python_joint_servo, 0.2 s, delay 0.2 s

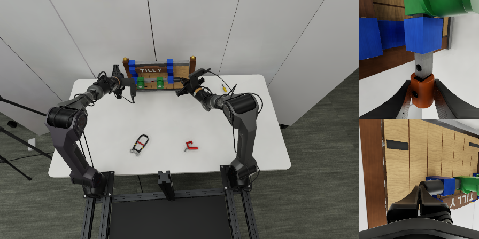R joints 19 115 -53 -17 -42 9, 479 -97 156, 83 49 -27, -51 86 0, 0. L joints -14 109 -72 29 17 53, 493 219 157, 70 -2 -72, -72 3 -70, 27. Camera -171 -48 936, 47 -2 -88, -5 -100 0
right.servo_j([0.323, 2.007, -0.930, -0.293, -0.735, 0.162])
right.gripper.move(0.000)
left.servo_j([-0.252, 1.895, -1.252, 0.508, 0.294, 0.932])
left.gripper.move(0.027)

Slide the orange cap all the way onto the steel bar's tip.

right.servo_j([0.319, 2.007, -0.928, -0.294, -0.739, 0.162])
left.servo_j([-0.247, 1.890, -1.237, 0.511, 0.284, 0.926])
left.gripper.move(0.024)
